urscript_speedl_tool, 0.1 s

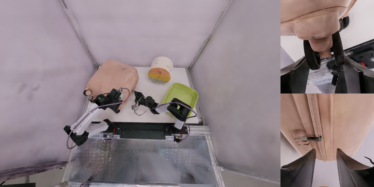R -48 823 458, -84 12 53, -10 -99 7, 32. L -224 775 325, -1 89 46, 80 28 -53, 50. Camera 969, 0 87 49, 100 0 0

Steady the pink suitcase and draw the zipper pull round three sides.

speedl(in_tool([0.000, 0.000, 0.000, 0.04, 0.03, 0.02]), a=5) # right
rq_move(161) # right
speedl(in_tool([-0.006, -0.003, -0.002, -0.01, -0.03, 0.00]), a=5) # left
rq_move(229) # left
